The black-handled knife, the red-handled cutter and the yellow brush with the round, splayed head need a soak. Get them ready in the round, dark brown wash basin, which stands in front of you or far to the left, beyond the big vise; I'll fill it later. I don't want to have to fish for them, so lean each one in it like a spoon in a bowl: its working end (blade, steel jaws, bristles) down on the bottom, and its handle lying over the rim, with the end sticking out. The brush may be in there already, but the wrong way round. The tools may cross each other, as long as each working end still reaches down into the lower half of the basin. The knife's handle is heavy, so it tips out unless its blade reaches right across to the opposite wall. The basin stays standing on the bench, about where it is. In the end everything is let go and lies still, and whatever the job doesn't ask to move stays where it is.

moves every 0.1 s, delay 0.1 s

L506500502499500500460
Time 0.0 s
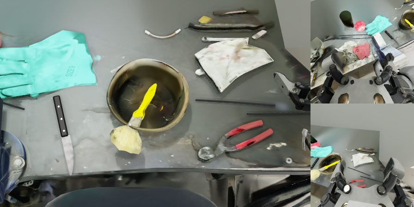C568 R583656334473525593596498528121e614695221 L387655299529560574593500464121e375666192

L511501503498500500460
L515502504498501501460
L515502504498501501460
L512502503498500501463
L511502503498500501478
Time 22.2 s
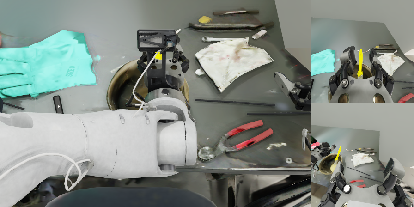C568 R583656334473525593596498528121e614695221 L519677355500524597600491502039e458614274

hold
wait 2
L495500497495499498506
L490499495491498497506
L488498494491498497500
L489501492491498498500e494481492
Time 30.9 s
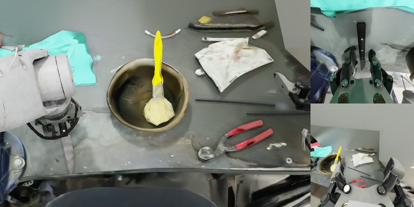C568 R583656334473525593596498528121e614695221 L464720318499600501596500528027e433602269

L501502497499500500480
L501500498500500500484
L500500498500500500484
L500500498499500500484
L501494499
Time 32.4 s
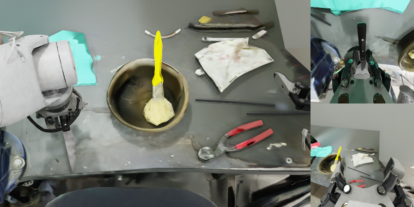C568 R583656334473525593596498528121e614695221 L466709318499600499596501528016e435596266

L507486506
L507486505
L505489504
L503494502
L501497501
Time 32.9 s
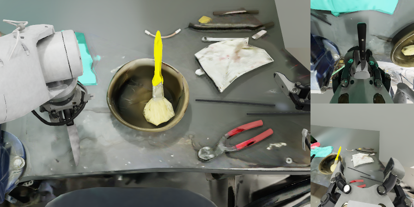C568 R583656334473525593596498528121e614695221 L469704320499600499596501528016e436595265

hold
hold
L505495503
L508491505500502500490
L510489507500503500490
L510489508500502500490
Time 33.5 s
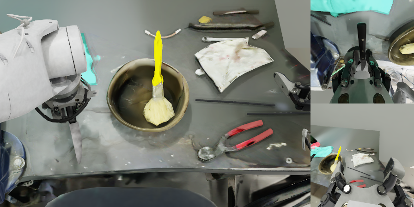C568 R583656334473525593596498528121e614695221 L471702321499600499596501527016e438595265

L508492506500502500490
L508494506
L511495507500502499490
L512495508
L512495508501502500490
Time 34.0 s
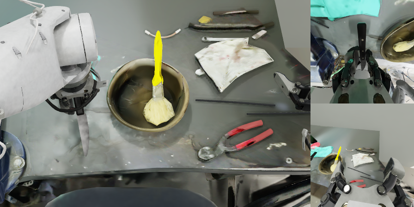C568 R583656334473525593596498528121e614695221 L475698325499600499597501523017e442596266

L512495508
L512495508500502500490
L512495508500503500490
L511495507
L511496507501501500490
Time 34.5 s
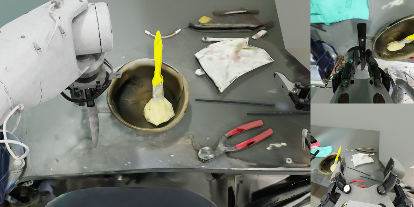C568 R583656334473525593596498528121e614695221 L481695329499600499598501520017e447598267

L511497508502502500490
L512497508
L512497508501502500490
L513497508
L513497508501502500490
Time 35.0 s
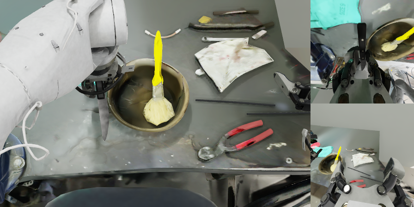C568 R583656334473525593596498528121e614695221 L487693332499600501599501517017e451600268

L512497508502502500490
L510497507
L511497507502502500490
L512498508503502500490
L512499508502502500490
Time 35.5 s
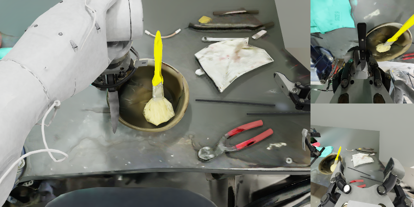C568 R583656334473525593596498528121e614695221 L492692336498600505599501514017e456603269

L512498508502502500490e503510505
L512498509503502500490e503510505
L514498507502502499490
L512499507502502500490
L511499507
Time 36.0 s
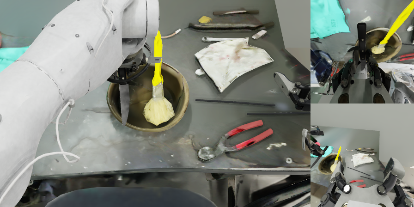C568 R583656334473525593596498528121e614695221 L498691341498600509600501510017e459607270

L506499504501501500490
L505501505503501500490
L506502505503501500490
L508502503502502500490e498506504
L507502504503501500490e497506504
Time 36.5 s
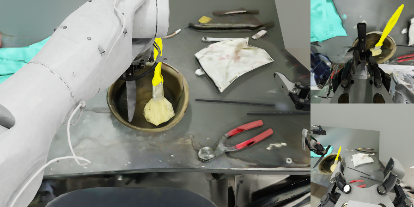C568 R583656334473525593596498528121e614695221 L502691343498599513600502508017e461610271

L508502503502501499490
L506502502
L505501502501501500490
L504501503502501500490
L504501503
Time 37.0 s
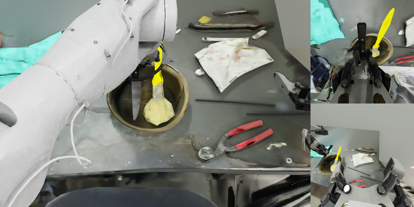C568 R583656334473525593596498528121e614695221 L505691345498599517600501506017e462612272

L505502502502501500490
L504501503e497504503
L504501502501501500490e497505503
L506502502501501498490
L505501502
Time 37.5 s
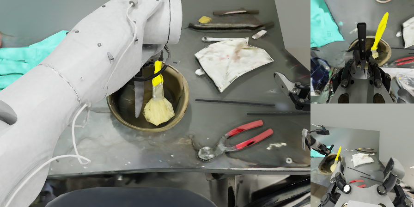C568 R583656334473525593596498528121e614695221 L507692347498598520600501504017e462613272

L504501502501501500490
L504501503502501500490
L503502502
L502501500
hold
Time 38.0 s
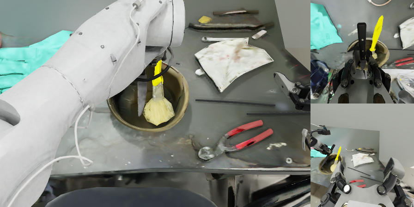C568 R583656334473525593596498528121e614695221 L508692348498597522600501503017e462614273

hold
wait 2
L501506499504501500490
L501512498508501500490
L500508495504501500490
L500508495504502500490
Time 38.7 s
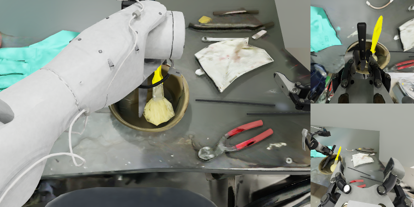C568 R583656334473525593596498528121e614695221 L509695348499596529600501502017e460612273

L500510498507502500490
L500511494505501500490
L500511495505501500490
L500512497506502500490
L500513496505501500490
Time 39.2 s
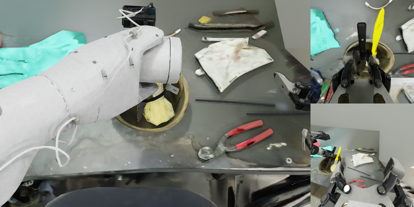C568 R583656334473525593596498528121e614695221 L509700347500592540600501500017e456611273

L500512496503501500490
L500510497
L500507498
L500505499e505497498
L500502500501500500518e505496497
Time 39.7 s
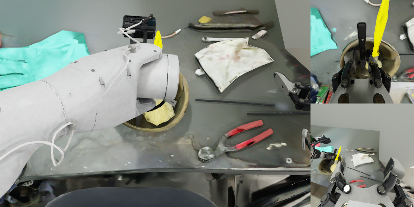C568 R583656334473525593596498528121e614695221 L509705346500590543600500499017e454612274

L498499502502500501518
L499499500501500500515
hold
hold
hold
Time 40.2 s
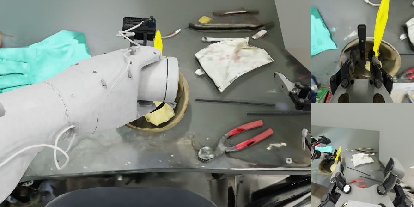C568 R583656334473525593596498528121e614695221 L509705346500590544600501498033e455611273

hold
L500494500
L500488500
L500488501
L500488500
L500486498
L500484498
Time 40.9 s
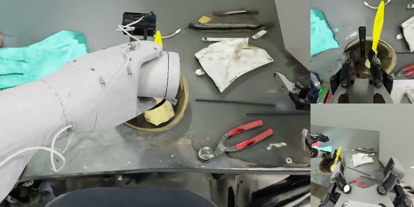C568 R583656334473525593596498528121e614695221 L509700345500590544600500499033e455608272

L500485499e504488492
L500485499e505488492
L499489500
L500490499
L500488498
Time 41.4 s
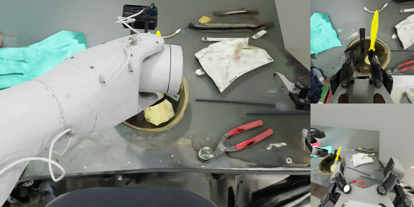C568 R583656334473525593596498528121e614695221 L509693345500590544600500499033e455603269

L500485498
L500485498
L500486498
L500492500
L500497501e504497497
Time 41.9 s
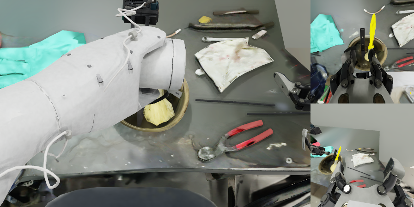C568 R583656334473525593596498528121e614695221 L509687343500590544600500499033e455599266

L500500500e504498497
hold
hold
hold
hold
R504496500 L505499498501504500540
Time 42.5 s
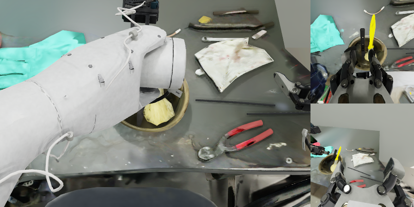C568 R583656334473525593596498528121e614695221 L509686343500590544600500499033e456599266

R509492500 L510497495502508500540
R509492501 L508496495502506500531
R508493501 L509497495502506500512
R509494500 L512498495502507499500
R512493500 L513499493502507499500
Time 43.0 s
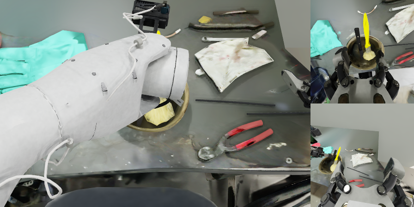C568 R587653334473525593596499529121e615694222 L514686342505588547599501487077e456597264

R512494501 L513499493502507500500
R510495501 L512498494501507500500
R506497500 L512499494502507499500
R502498500 L512501493502506499500e496502503
L513502492501506500500e496504504
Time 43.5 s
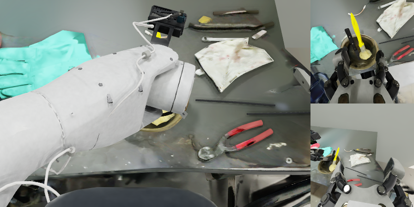C568 R591651334473525593596498528121e616692223 L520685339512586549597501475077e456596264

L514502492501506499500
L514502492501506499500
L511501494501505499500
L511502494501505499500
L513503493501506500500
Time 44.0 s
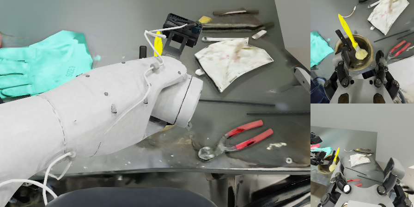C568 R591650334473525593596498528121e616692223 L526686336518585550594500465077e455597265

L514504492501506500500e498506505
L514503493501506499500e496507507
L513504492500506498500
L513504492501506499500
L509503495501503499500
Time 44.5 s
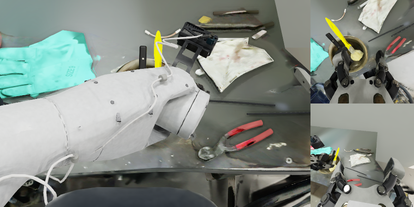C568 R591650334473525593596498528121e616692223 L533687332525583550589501455077e455599266

L510503494501504499500
L511504494501505499500
L513505492501505499500e500508506
L513505492501505500500e499509507
L513505492500505499500
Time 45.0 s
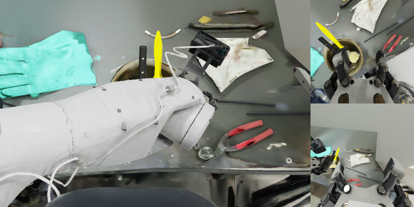C568 R591650334473525593596498528121e616692223 L539689330530582550585501448077e456601267

L513505493500506499500
L511503495501505499500
L510504495501504499500
L512505494501505499500
L513506493500505499500e500510506
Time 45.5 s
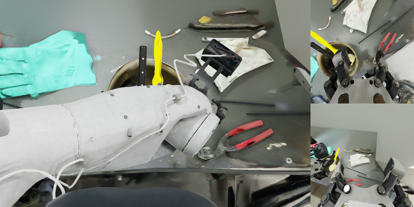C568 R591650334473525593596498528121e616692223 L544691327535580548580501440077e457603269

L513506493501505499500e499511507
L512506493500505498500
L512506493500505499500
L511505494501504499500
L511505495501505499500
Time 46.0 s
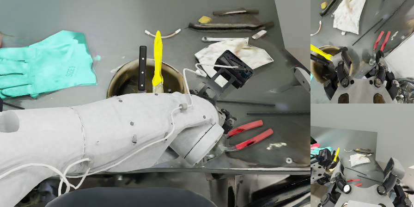C568 R591650334473525593596498528121e616692223 L551694324541579546574501433077e458607271

L511506494501505499500
L511507495501505499500e499513507
L511508494500505499500e498515508
L512508494499505498500
L512507494501505498500
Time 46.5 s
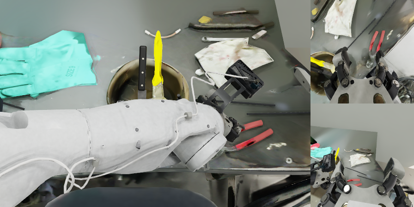C568 R591650334473525593596498528121e616692223 L557697321547577543567501426077e459612273

L509506495501504499500
L508507495500505499500
L510508496501505499500e500513505
L510509496501505499500e500515506
L510509493499505498500
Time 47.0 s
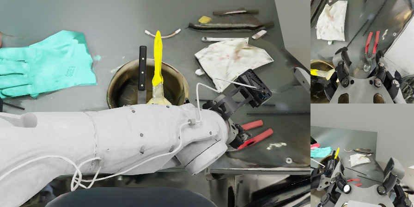C568 R591650334473525593596498528121e616692223 L562700318553575540559501419077e461616274

L509507495500504499500
L508506496501504499500
L508506497501504499500e500512504
L504505499e498512505
L504504498499502499500
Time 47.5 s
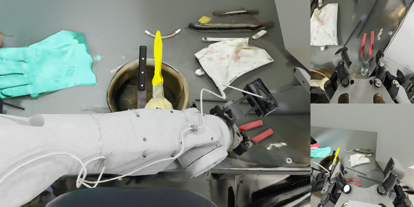C568 R591650334473525593596498528121e616692223 L567704316557574536553501415077e462621275

L505504498500503499500
L504505499500502499500
L503505498500502499500
L503504499500502499500e498509503
L503504499500502500500e498510503
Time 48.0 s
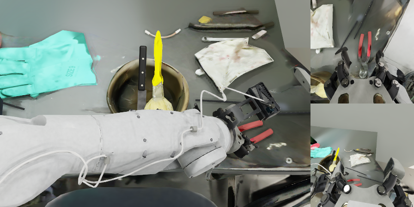C568 R591650334473525593596498528121e616692223 L569706315560573534549501413077e462624276

L503504499499502499500
L503503499500502499500
L503503500500502499500
L503504499
L503504499500502500500
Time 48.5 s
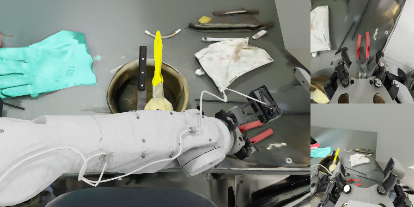C568 R591650334473525593596498528121e616692223 L570707314562572531545500411077e462627277

L503504499501503500500
L502504500
L502504499500502499500
L503503499
L500502501
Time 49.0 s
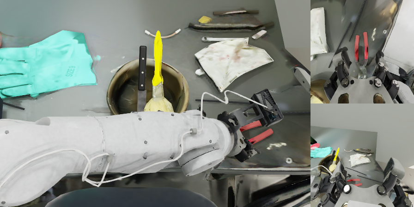C568 R591650334473525593596498528121e616692223 L572709313564571529541500409077e463628277

hold
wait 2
L502506501
L504512503
L504512502
L504511503
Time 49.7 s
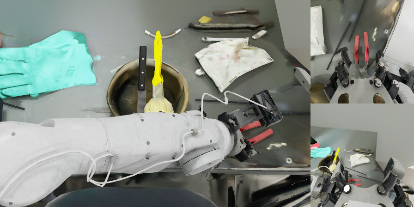C568 R591650334473525593596498528121e616692223 L573712314564571529541500409077e464630277

L505512503
L503509502
L501507501500500500496
L500507501
L500507500500500500492
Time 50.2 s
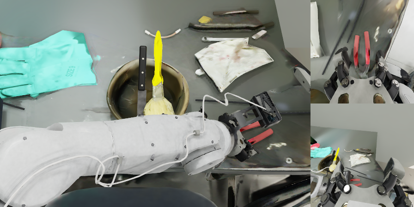C568 R591650334473525593596498528121e616692223 L574717315564571529541500409075e466634276

L501505500500500500494
L500504499500500500460
L499504498499500500460
L499504497499500501460
L499505496499500501460
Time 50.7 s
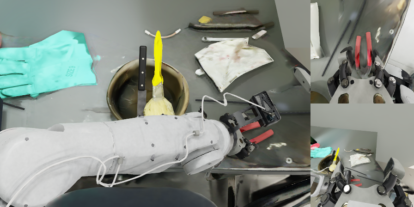C568 R591650334473525593596498528121e616692223 L575717316565570530541501409053e466635276

L499505496499500501460
L499505496499501501460
L498499496
L498493497
L499492498
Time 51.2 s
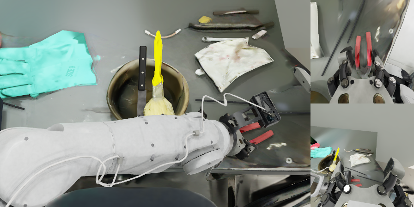C568 R591650334473525593596498528121e616692223 L574717315564571529540501409053e466634277

L499488501
L497485501
L497483502
L497483503
L497483502
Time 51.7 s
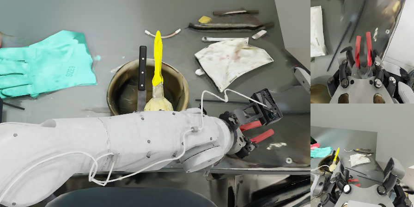C568 R591650334473525593596498528121e616692223 L573711315564571528540500408053e464630277

L498488502
L497489502
L495488502
L494485503
L493484502
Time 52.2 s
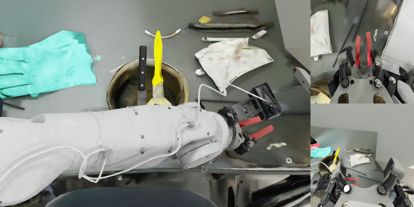C568 R591650334473525593596498528121e616692223 L571706315564571528540500408053e461627277

L495488501
L499493501
L500497500
L501497501
L501497501
L501497501
L501498500
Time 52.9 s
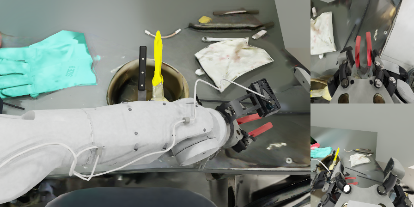C568 R591650334473525593596498528121e616692223 L569703316564571529540500408053e459624277

hold
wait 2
L498494501501501498490
L496488502501503496490
L494486502502503495490
L495489502502503496490
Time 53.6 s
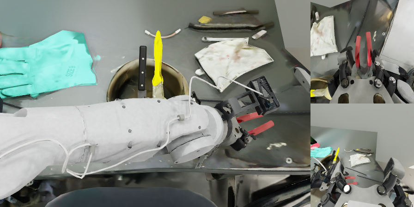C568 R591650334473525593596498528121e616692223 L568699316568568528538500408053e456623278

L494490500501503496490
L493488502502503496490
L492488502502504496490
L492488502502504495490
L491489503501504495490
